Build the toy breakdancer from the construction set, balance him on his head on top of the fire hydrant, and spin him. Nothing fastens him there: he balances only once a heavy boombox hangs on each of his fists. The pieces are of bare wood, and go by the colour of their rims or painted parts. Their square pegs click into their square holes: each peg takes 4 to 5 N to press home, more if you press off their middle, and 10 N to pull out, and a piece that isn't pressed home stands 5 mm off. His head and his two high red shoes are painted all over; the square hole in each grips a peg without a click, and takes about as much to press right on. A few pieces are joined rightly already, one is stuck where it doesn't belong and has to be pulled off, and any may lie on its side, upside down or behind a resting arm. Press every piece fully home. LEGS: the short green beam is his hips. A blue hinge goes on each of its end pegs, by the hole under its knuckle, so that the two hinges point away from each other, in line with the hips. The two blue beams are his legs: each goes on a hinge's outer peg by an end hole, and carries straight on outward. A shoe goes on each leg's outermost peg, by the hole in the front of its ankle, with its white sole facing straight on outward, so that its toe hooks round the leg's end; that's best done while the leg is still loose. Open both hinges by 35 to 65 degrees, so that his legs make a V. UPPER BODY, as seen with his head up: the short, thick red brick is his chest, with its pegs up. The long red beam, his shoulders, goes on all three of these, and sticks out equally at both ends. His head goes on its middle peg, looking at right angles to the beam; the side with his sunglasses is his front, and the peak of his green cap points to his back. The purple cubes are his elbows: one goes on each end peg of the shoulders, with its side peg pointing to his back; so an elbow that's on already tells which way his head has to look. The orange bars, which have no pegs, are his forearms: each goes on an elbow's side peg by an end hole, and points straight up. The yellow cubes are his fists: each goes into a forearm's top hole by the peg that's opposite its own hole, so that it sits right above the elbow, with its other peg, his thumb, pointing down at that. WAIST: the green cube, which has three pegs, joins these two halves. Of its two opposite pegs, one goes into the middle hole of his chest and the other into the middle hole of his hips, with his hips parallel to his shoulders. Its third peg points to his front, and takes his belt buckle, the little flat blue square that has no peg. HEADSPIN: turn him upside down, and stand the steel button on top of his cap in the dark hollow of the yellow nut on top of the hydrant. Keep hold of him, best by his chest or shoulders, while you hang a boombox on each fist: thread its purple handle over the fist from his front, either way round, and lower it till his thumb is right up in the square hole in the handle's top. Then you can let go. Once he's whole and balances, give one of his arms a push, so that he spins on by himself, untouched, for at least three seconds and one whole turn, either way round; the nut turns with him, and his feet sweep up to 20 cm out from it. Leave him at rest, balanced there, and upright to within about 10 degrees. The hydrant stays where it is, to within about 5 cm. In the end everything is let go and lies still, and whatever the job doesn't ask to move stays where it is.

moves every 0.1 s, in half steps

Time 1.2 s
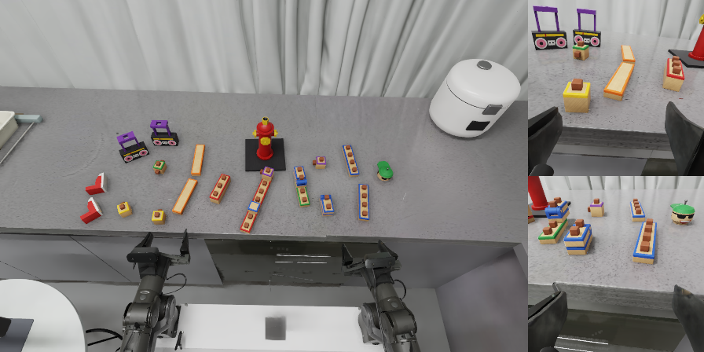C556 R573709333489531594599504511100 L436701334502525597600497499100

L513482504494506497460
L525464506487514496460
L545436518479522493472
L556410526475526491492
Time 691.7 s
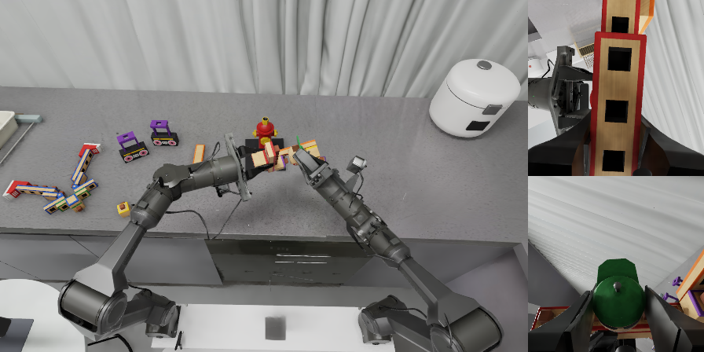C556 R522640361433473569504592540046 L504643357593510536471458586031

R494498500 L506494480496508496490
R496498499 L506494480496508496490
R497498500 L506494480497508497490
R496498501 L505494482497508497490
R494498500 L506498483497508497490
R496498499 L506504483496508499490
R496498499 L506504483494508497490
R497498500 L506504483494508497490
R497498500 L506504483496508499490
R497498500 L506504483496508499490
R494498500 L505504485494508497490
R494498500 L505504485494508497490
R496498499 L506504483496508499490
L506504483496508499490
L505504485494508497490
L505504485494508497490
L506504483496508499490
L506504483496508499490
L506504483494508497490
L506504483494508497490
L505504485496508499490
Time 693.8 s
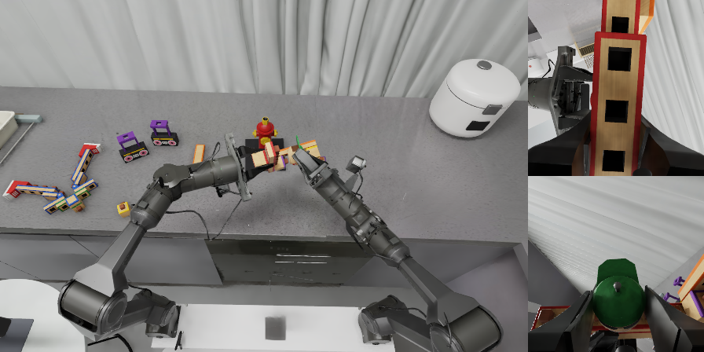C556 R522639361432472568504591541046 L504643357593510535472458586031

L506504483496508499490
L506504483494508497490
L506504483494508497490
L505504485496508499490
L505504485496508499490
L506504483494508497490
L506504483494508497490
L506504483494508497490
L506504483496508499490
L505504485496508499490
L505502485496508499490
L506502486496508499490
L504502487496506499490
L504502487496506499490
L504502487496506499490
R491504503499498504490 L504502487496506499490
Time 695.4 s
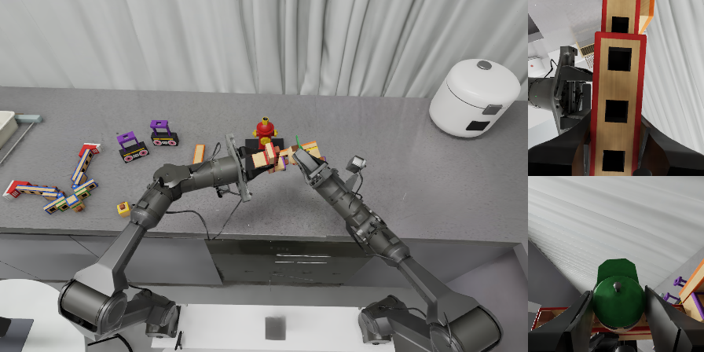C556 R521640361432472568504591541046 L504643356593510535472459587031

R486506505497496506490 L504502487496506499490
R483506505497496508490 L504502487496506499490
R484506504497496508490 L503502489496506499490
R486502503497496508490 L503502492
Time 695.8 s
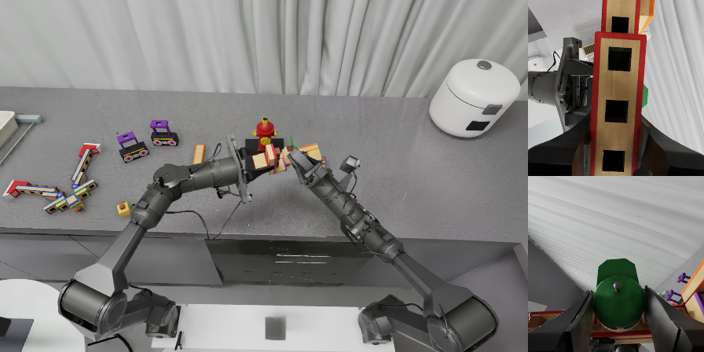C556 R518641362432471567499592539046 L505643355594510533474459587031

R492500500500498506490 L501500496
R493500501500498506490
R493500501
R494500500
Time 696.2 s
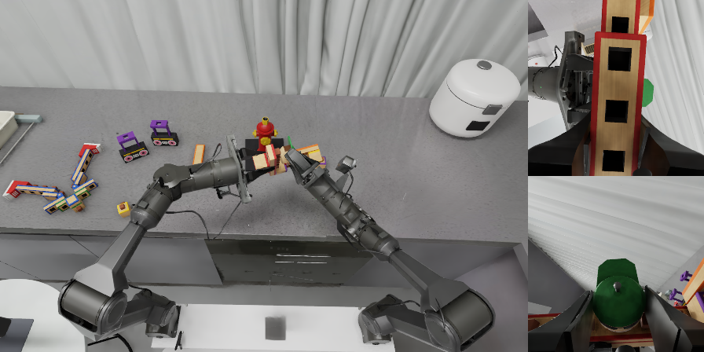C556 R517642363432470567497593537046 L505643355594510532474460588031

R497498497
R499496496
R500494494
R501494496
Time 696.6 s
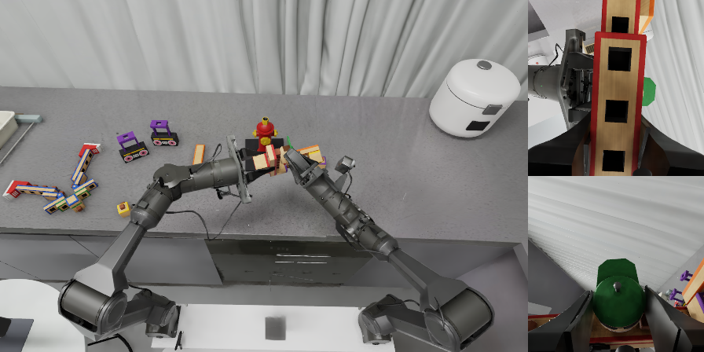C556 R517642363432470567496593537046 L505643355594510532475460588031

R501496496
R501494496
R500494494
R500494494
R500494494
R500496494
R500494494
R500494494
R501496496
R501496496
R500494494
R500494494
R500496494
R500496494
R500496494
R500494494
R501494496
R501496496
R501496496
R500496494
R500494489501498501490
R502494484
R505494482
R506494480503498503490
R507496482
R505498485
